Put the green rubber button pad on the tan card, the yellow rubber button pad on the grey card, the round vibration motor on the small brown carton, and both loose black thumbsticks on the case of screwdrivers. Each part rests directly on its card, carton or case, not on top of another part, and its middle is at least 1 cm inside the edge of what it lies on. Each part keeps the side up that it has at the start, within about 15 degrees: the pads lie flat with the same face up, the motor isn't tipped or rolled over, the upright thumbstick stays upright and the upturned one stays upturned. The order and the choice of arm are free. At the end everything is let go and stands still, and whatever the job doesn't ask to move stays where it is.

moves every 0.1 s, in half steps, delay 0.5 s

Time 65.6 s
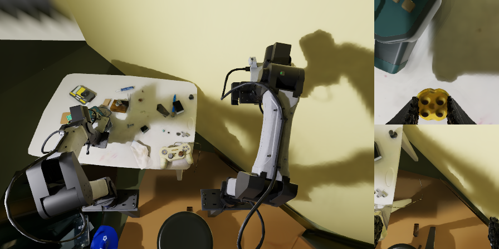C561 R551637356497588548600502501094 L410702345497594533598509482026

L559468559496506492500
L558478557493506495500
L558478557491506497500
L558478557492506497500
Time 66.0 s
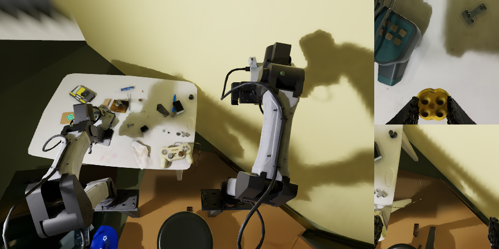C561 R551637356497588548600502501094 L418693349500590543595513472026

L556478558494506500500
L555480556493506502500
L556482556495508502500
L556482556494508504500
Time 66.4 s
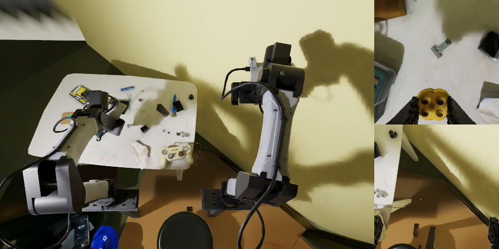C561 R551637356497588548600502501094 L430691358508592539592508462026

L555484554494508504500
L555484556496508505500
L555486556495506507500
L553488553495506507500
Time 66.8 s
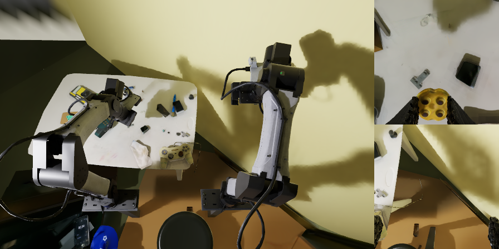C561 R551637356497588548600502501094 L442691368513593533588505453026

L553494553495506507500
L550500550493506508500
L545502546493506508500
L528500533495502509500
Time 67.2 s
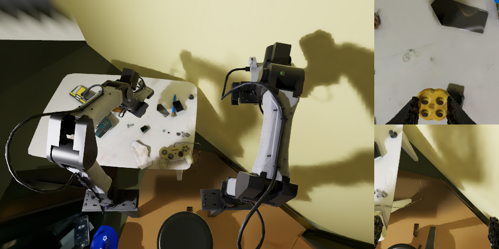C561 R551637356497588548600502501094 L453691377516595529583503444027

L516506521493500508500
L508512513493500508500
L505516515493500508500
L504516512495500509500
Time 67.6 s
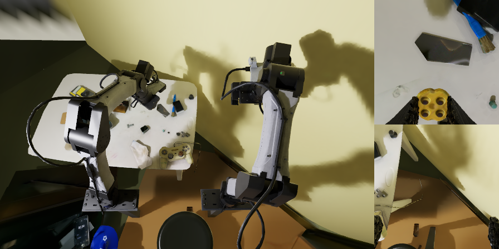C561 R551637356497588548600502501094 L464692386517595525578502438027

L504510512497500509500
L502504513497500508500
L502502513497500508500
L500504513497500508500
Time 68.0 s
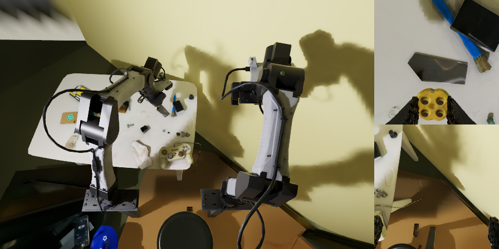C561 R551637356497588548600502501094 L469695390517596521576501435027

L499504510497500508500
L497504508497500508500
L496498505499500508500
L494494504500500506500
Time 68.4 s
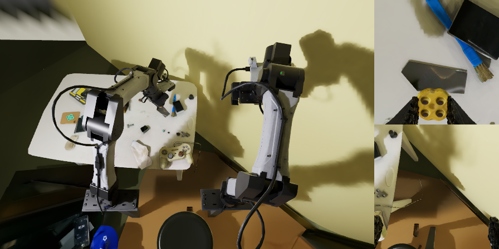C561 R551637356497588548600502501094 L472698391516597518575500434027

L492492504502500507500
L492490506502500507500
L492490506502498507500
L492490506502498507500
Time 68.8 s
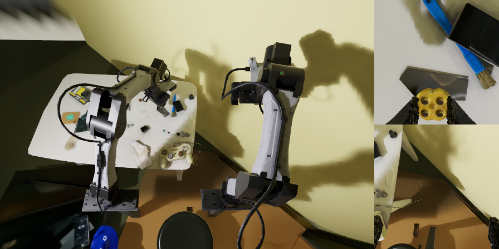C561 R551637356497588548600502501094 L473700393515597517575499434027

L492492506500498506500
L491498501
L492502499
L494504498
hold
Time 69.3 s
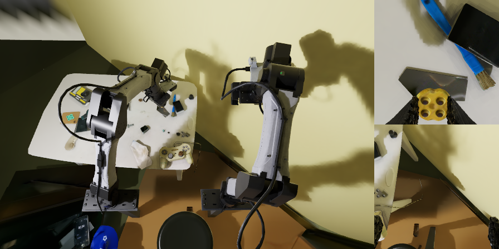C561 R551637356497588548600502501094 L473700393515597516575500433027

hold
hold
hold
hold
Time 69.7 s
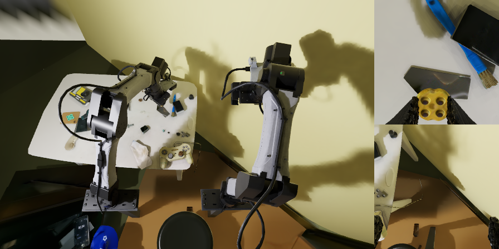C561 R551637356497588548600502501094 L472699393513598517575502434027

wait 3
L498514499497500501500
L498528499495500502500
L496536499493500502500
L498528499
L499520502
L501516503498500499500
L501520503
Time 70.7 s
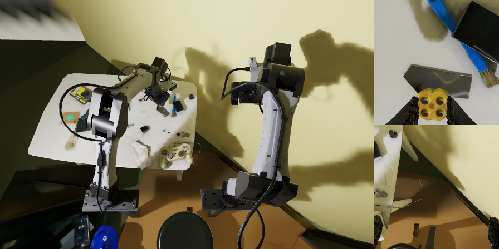C561 R551637356497588548600502501094 L472700393512598516575502434027

L502520501497500501500
L501518503
L502514505500500500500
L501514504500500500500
